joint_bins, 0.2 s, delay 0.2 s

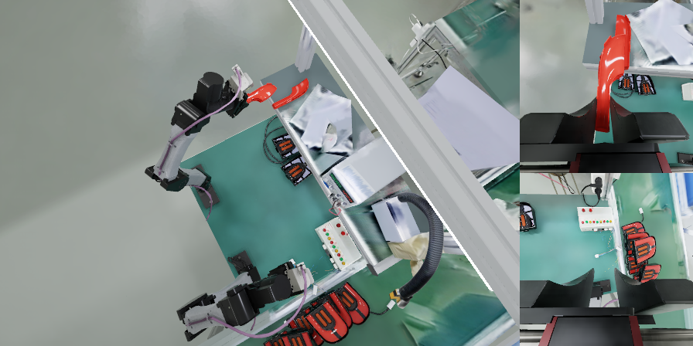R joints -3 50 91 -82 9 -4, 151 -268 340, 73 -20 -66, -12 -98 16, 41. L joints 24 76 110 -65 14 12, 299 326 411, 86 12 -50, 10 -99 -5, 23. Camera 124 -100 1252, 11 20 -97, 88 -48 0

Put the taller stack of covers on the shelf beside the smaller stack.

128 128 128 128 128 128 123 118 157 155 130 118 121 0
